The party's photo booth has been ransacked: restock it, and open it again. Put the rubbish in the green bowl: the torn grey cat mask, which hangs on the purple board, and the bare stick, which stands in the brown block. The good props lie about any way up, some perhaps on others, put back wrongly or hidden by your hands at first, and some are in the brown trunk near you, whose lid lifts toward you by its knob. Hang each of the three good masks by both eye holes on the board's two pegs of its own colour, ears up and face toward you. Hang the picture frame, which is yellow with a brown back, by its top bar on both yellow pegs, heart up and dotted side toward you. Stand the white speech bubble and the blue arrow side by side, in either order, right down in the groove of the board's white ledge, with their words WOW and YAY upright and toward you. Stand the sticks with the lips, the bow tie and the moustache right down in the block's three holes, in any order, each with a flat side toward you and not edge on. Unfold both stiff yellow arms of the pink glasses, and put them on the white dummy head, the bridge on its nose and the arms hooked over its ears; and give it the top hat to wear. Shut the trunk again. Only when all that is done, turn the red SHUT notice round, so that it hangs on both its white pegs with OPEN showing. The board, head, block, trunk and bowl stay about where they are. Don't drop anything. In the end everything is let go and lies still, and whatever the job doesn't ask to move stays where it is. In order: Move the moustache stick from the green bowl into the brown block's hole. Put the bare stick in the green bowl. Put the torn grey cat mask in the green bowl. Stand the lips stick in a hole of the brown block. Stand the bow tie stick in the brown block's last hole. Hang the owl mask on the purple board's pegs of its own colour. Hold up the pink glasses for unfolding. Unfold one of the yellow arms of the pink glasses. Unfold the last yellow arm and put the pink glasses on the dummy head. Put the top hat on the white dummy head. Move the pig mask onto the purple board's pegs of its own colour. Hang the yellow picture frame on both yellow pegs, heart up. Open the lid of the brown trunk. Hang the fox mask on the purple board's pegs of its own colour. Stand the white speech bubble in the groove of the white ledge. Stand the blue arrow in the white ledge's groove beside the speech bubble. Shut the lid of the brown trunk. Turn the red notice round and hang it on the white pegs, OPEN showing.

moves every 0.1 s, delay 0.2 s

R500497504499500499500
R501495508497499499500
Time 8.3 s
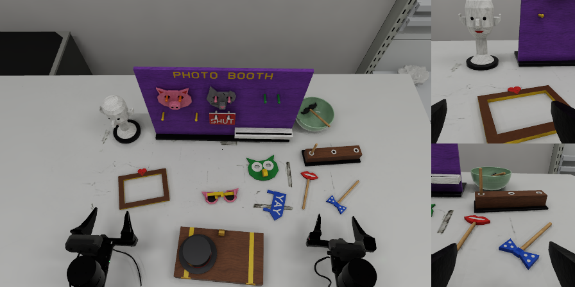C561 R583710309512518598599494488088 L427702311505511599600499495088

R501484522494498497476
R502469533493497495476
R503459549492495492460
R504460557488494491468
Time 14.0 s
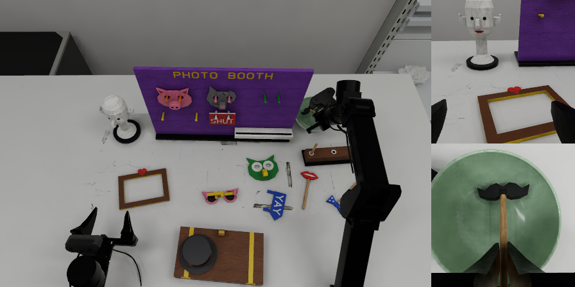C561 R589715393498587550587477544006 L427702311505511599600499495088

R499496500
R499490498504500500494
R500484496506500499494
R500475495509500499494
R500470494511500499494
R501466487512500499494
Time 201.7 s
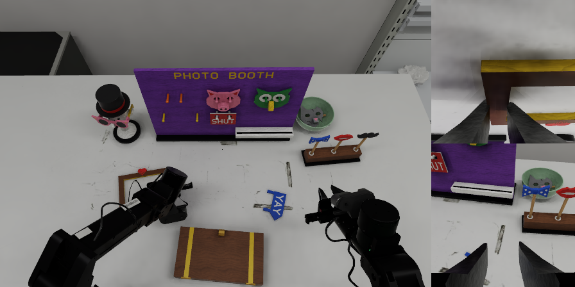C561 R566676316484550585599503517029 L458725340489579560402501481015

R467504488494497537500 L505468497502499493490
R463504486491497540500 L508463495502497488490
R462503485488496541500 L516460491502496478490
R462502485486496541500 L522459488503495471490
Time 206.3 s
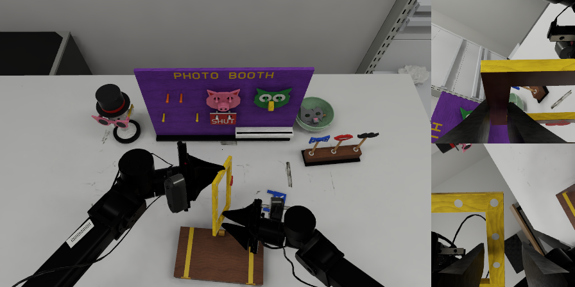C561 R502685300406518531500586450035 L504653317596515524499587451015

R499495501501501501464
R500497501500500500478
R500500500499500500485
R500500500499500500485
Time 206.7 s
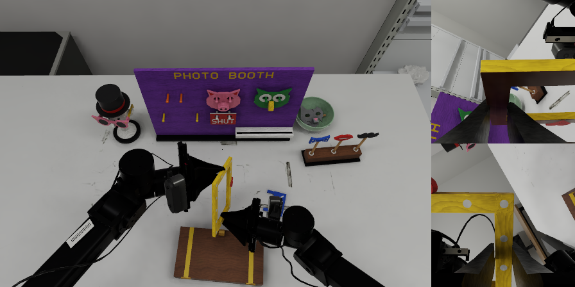C561 R501684300406516532498587451016 L504654317596515524499587450015

R500500500499500500485
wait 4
L500500500500500500517
L500500500500500500517
L491499498500500500514
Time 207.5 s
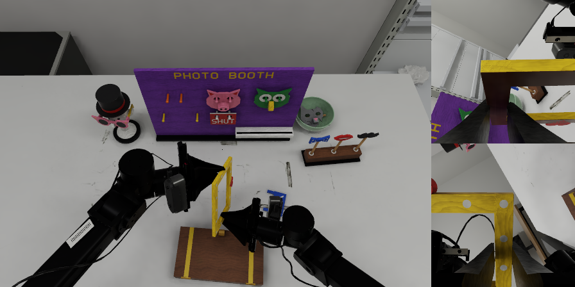C561 R501684300407516532499587451016 L504654317596515524499587450016

R500497501 L482500494
R500497501 L477500492
R500498501 L477501492
R500498500 L486505494498501502500
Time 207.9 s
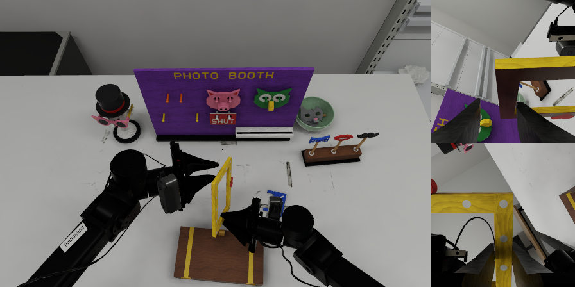C561 R501685300407517532499586449016 L500652317596513525501588452031

R499498500 L495506496498501502500
L500506497498502502500
L500506498498501501500
L500505498
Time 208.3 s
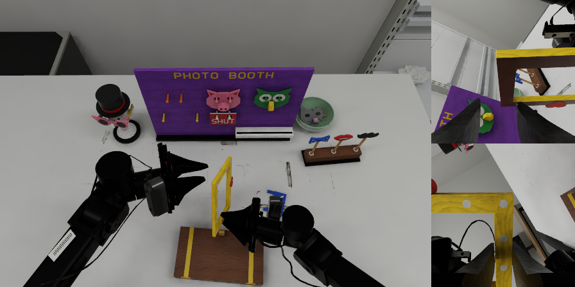C561 R501684300407517532499586450016 L495651316596513526501588452031

L500505499
L500503499
L500502499
L500502499
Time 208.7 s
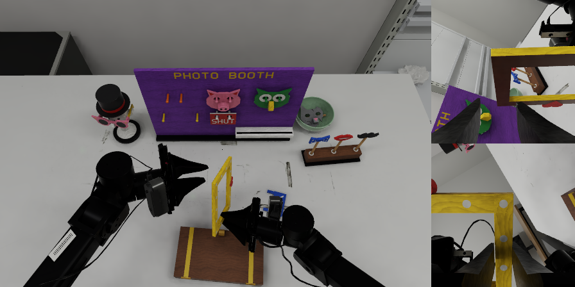C561 R501684300407517532498587450016 L495651315596514525500588452031

hold
hold
hold
hold
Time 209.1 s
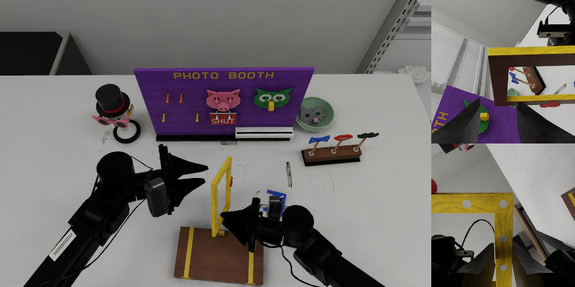C561 R501684300407517532499587450016 L495652315596515525500587451031

L496501500497498500500
L492504501494495500500
R499501505505502498490 L482508503487488499500
R498502511510504496490 L474512505481481499500
R496505525521510491490 L466515506476476497500
R494507535530514487490 L462518507474473496500
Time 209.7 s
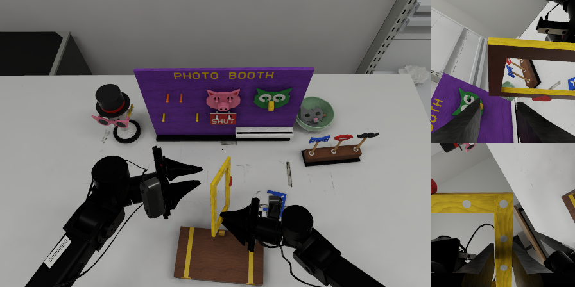C561 R501685301407517533499588453016 L490654315593517532505581442031

R494508545538518481490 L460519507473471494500
R493508551542520477490 L459519507474470493500
R494508552541521474490 L459519507475469491500
R495507549538521473490 L459519506476469491500
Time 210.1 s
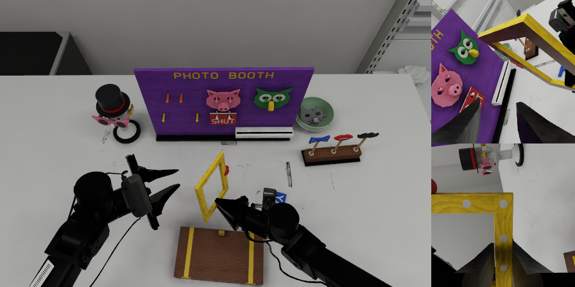C561 R498688314417517553512598487016 L476660317580526554531559426031

R496506545533520473490 L458518506478468489500
R497506542529519474490 L458518506480467489500
R498507540525519473490 L458518506482466488500
R498508539522519472490 L457518505483466487500
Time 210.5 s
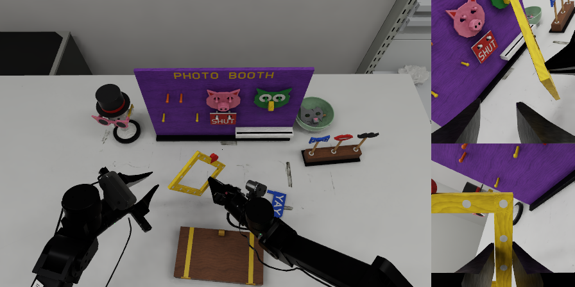C561 R494691331438512577545586523016 L461667318558537573565532431031

R498508539519520471490 L460515505486468488500
R498509539517520470490 L464514504488471489500
R498510538514521469490 L473509503493478492500
R499511538511521468490 L481506502496484494500
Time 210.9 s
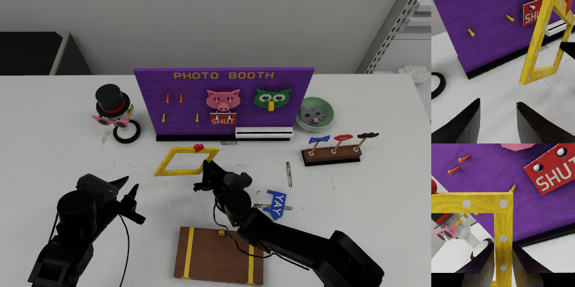C561 R492694346460505591576557530016 L447673320532547582591509459031

R499512537508521469490 L490501502499492497500
R500513538506520470490 L495499502500496499500
R501513534503516475490 L498498502
R502512531501512481490 L498497502
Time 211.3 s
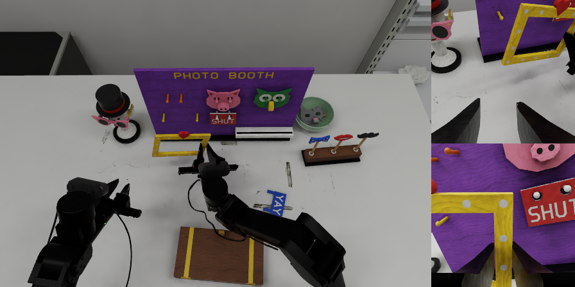C561 R489695361485500599597522515016 L441676320522550583597499475031

R504509523499507489490 L498497502
R504509516498504494490 L499497501
R503509508498502497490 L499498501
R503509504 L499498501
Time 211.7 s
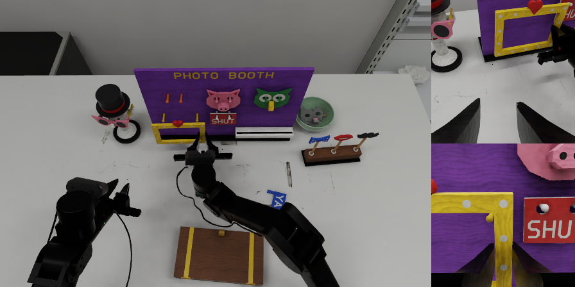C561 R489696371497498600600502503016 L441676320522551583597498475031

R503509502 L500498501
R503508502
R503508502
R503508502
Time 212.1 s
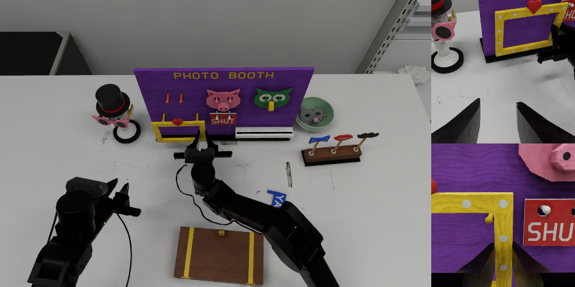C561 R489697372497499600600500503016 L441676320521550584597499476031

R503507501
R502504501
R501503500
R501502500
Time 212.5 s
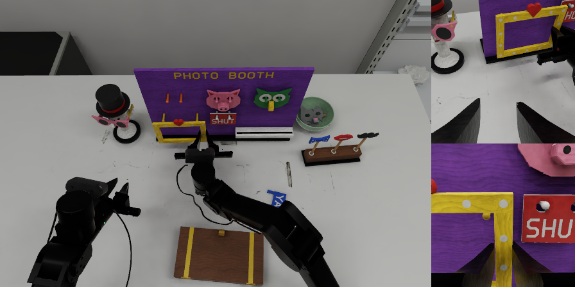C561 R489698373498500600600499502016 L441676320521550584597499476031

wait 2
R500502500
hold
R500502502500501500490
R499502503
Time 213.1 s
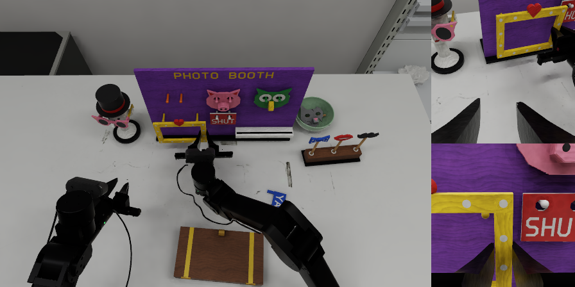C561 R490698373498500600600499502016 L441676320521550584597499476031

R499501507
R499498510500501501490
R499497513
R498498514
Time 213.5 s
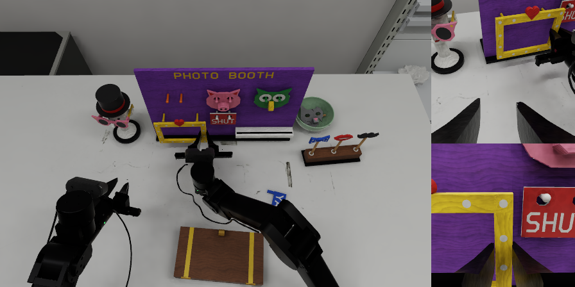C561 R490700374500501600600499500016 L441676320521550584597499476031

R498499510
R498499509
R497498509
R497498509
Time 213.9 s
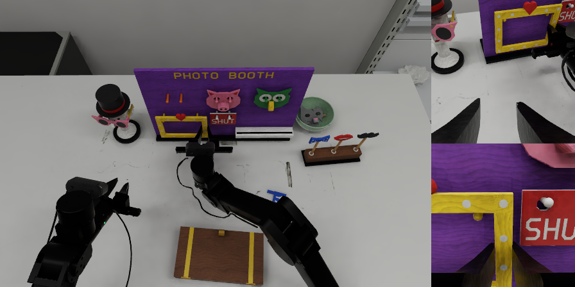C561 R490700378502501600600499498016 L441676320521550584597499476031

R497498507
R497499507
R497500507
R498500507
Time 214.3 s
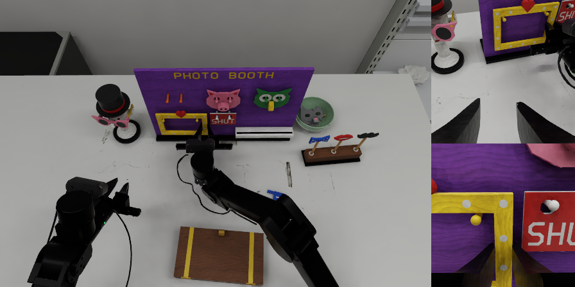C561 R490700381501501600600500499016 L441676320521550584597499476031

R497500504
R497501502
R497501501
R497501501
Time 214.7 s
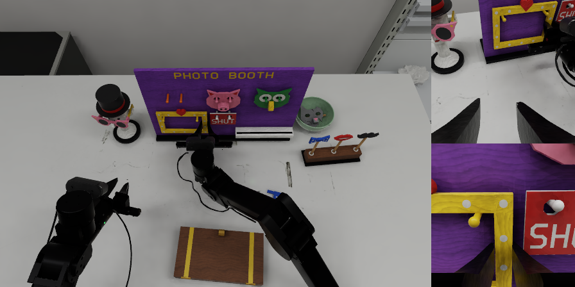C561 R490701383501501600600500499016 L441676320521550584597499476031

R497501501
R497500501
R498500500
hold
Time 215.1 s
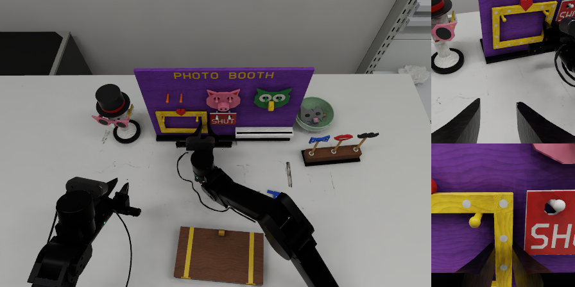C561 R490701383501501600600500499016 L441676320521550584597499476031

hold
hold
R499501500500500499514
R499500500500500500513
R499500500500500500511
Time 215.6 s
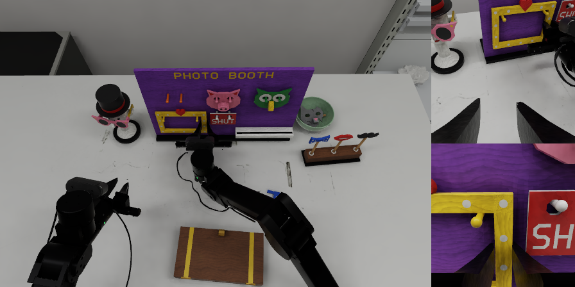C561 R490701383501501600600500499016 L441676320521550584597499476031

hold
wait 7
R501500495 L505503498500504500500
R501500491 L510506496500508500500
R503500481 L522513491500517500500
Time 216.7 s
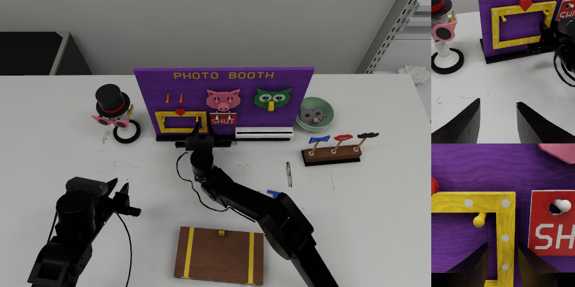C561 R489701383500501600600500500027 L441676320521550584597500476031

R505497473 L532518487500524500500
R516492466498499501500 L542523483500532499507
R526490463496499500500 L548526481501536498507
R541485463493498500500 L551527479502538497505
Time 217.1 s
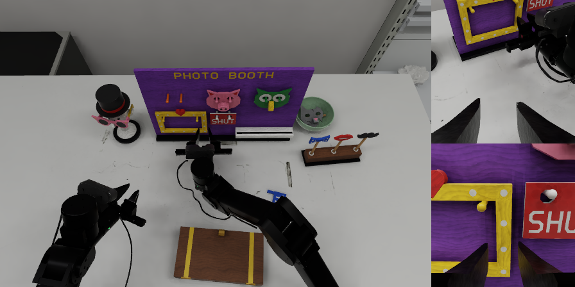C561 R490702375499502600600499501027 L449681317539551577590499456032

R548485463491497500500 L551526479503538496500
R552485463490497500500 L551525479504538495500
R554487464489497499500 L551525479505538494500
R553489463489496498500 L551525478506538492500
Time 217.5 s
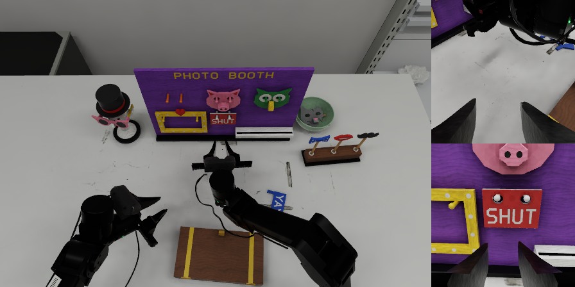C561 R505695361497510599600499504027 L467693310571548551560496420038

R554489462488496498500 L550524478506537490500
R553489462488496498500 L545521479506533489500
R553490461488496498500 L540518481505530489500
R553492460488496498500 L528512486504522492500
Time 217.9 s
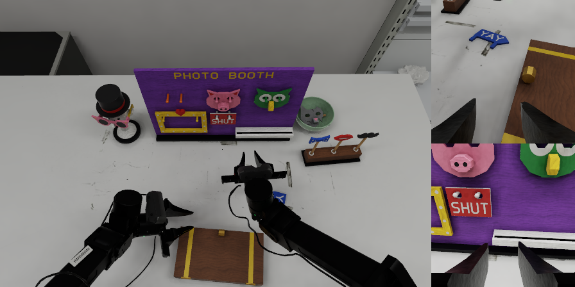C561 R525688347493522597600499508027 L485704302591539515518496402038

R553492460487496498500 L519507490503515494500
R553492459487495497500 L509502494502508496500
R553492459487495497500 L503501496500504498500
R547490462489495497500 L500500497
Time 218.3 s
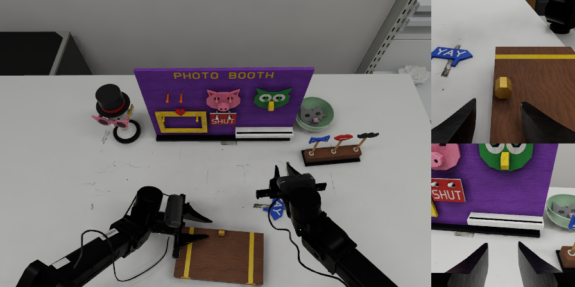C561 R543682335490533594599500511027 L495708298595531494494500400038

R542490464490495498500 L500501497
R529495472492495498500 L500502497
R519497480494496499500 L500502497
R508499489497497499500 L500501497
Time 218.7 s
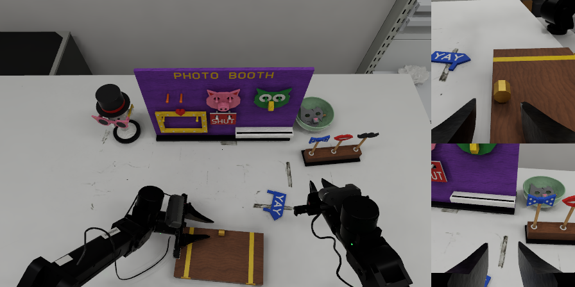C561 R564677320487546588599500514027 L496708298595530492492502400038

R502497494 L500501498
R500497496
R500496497
R500497498
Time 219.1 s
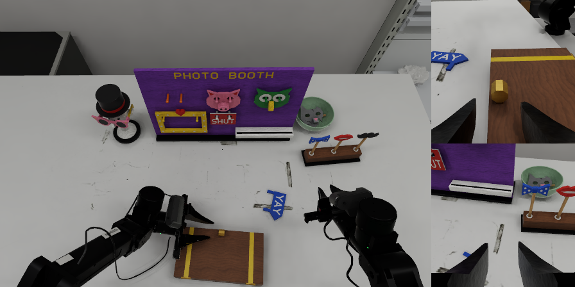C561 R567678317485551585599500517027 L496708297595529491491501400038

R500497498
R500497499
hold
hold
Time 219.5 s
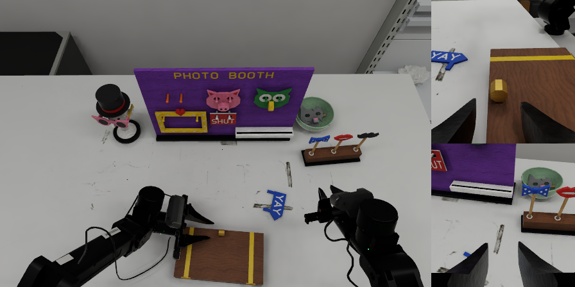C561 R567677316485550585598500517027 L496709297595529491491500400038

hold
L503501499
L506502499
L511503500
L513504502
L512503502
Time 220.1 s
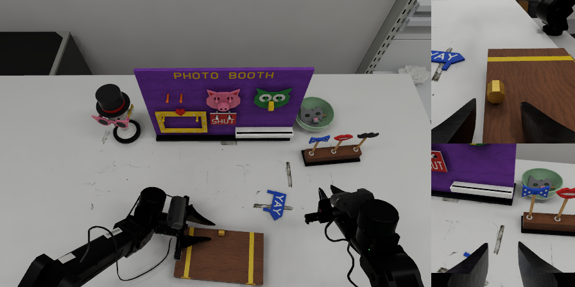C561 R567677316485550585598500517027 L497709296595529490490499401038

L510502503
L508502503
L508502503
L508501502
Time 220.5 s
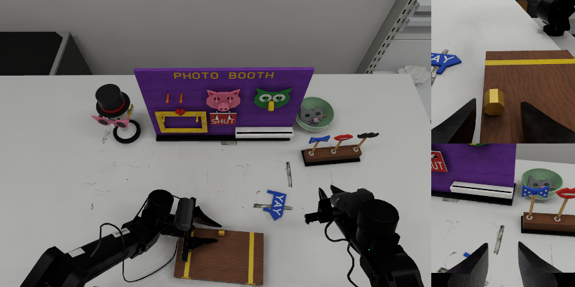C561 R567677316485550585598500517027 L502711296595530489489499401038

L506500503
L504500503
L504501503
L503500503501498500462
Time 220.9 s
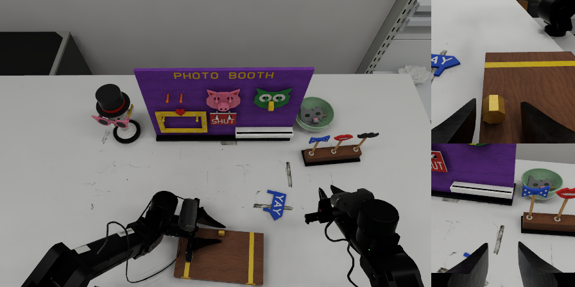C561 R567677316485550585598500517027 L504711295595530490489499401038

L501500503501498500462
L501499503501498500476
L500499501501499500485
L500499501501499500485
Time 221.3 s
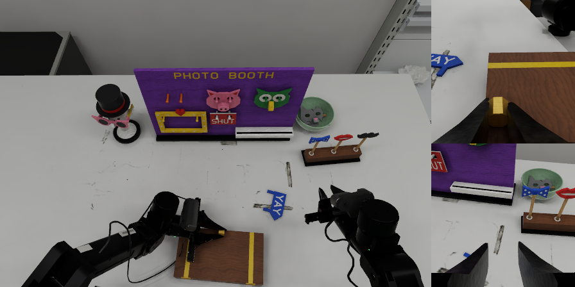C561 R567677316485550585598500517027 L505712296595530491491500400016

L500500501501499500485
hold
hold
hold
hold
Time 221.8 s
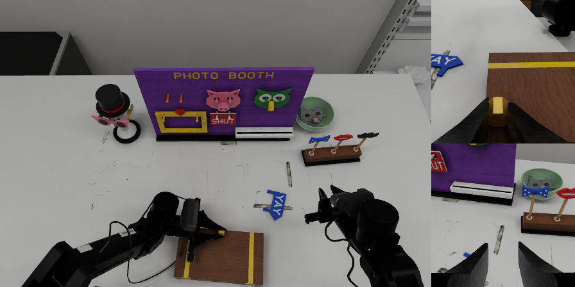C561 R567677316485550585598500517027 L505712296595530492491500400016

L500495500505500499490
L500490499509500499490
L500479495520500498490
L499472491529500497490
L499466485537500496490
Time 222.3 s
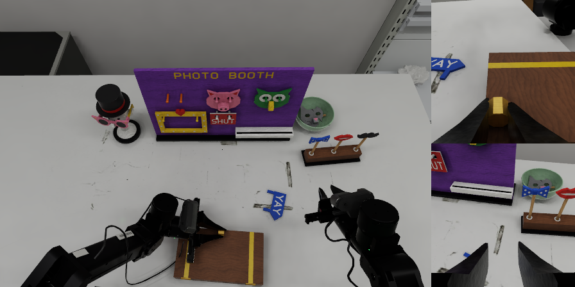C561 R567677316485550585598500517027 L505711296595530493492504400016

L499464480541501496490
L498466475543501496490
L498469471543501496490
L497474467543500497490
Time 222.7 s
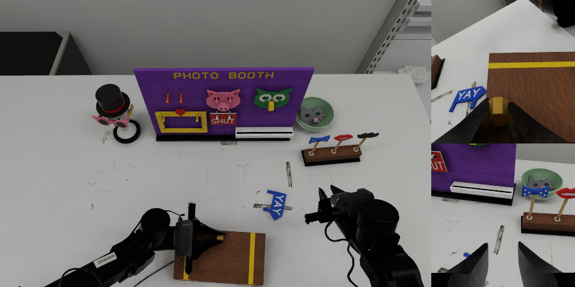C561 R567677316485550585598500517027 L504697290596525508494551414016

L497479464543500497490
L497486462542500497490
L496491461542500497490
L496497461541500497490
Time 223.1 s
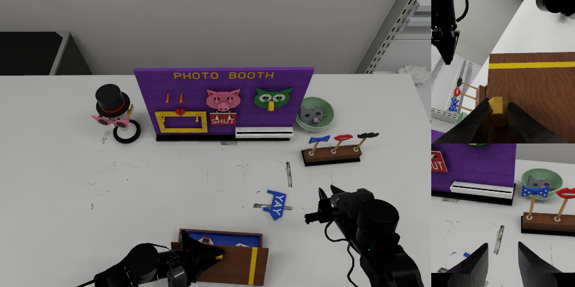C561 R567677316485550585598500517027 L503687277597513519497588453016

L496502463540499498490
L497505470533499499490
L497507476527499499490
L498506484518499500490
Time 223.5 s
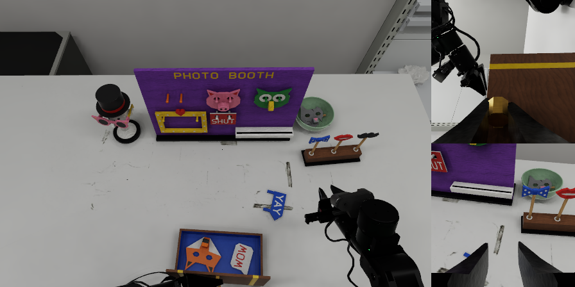C561 R567677316485550585598500517027 L502686262598498521502600502017

L499504490512499500490
L500503496506500500490
L500502498
hold
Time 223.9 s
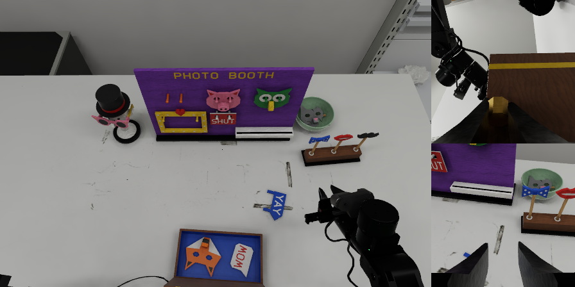C561 R567677316485550585598500517027 L501687255598492520503597523016

hold
hold
L500501501500500501523
L500501501500500501523
L500501500500500501518
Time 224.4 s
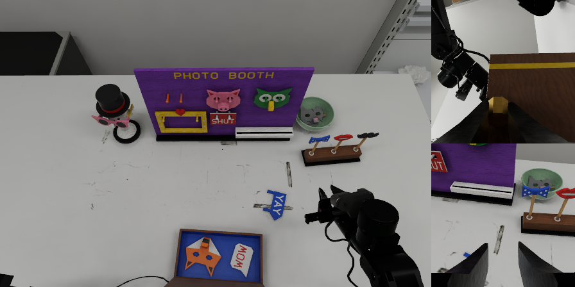C561 R567677316485550585598500517027 L501687255598492519503597525018

L500498500
L500498500
L501498499
hold
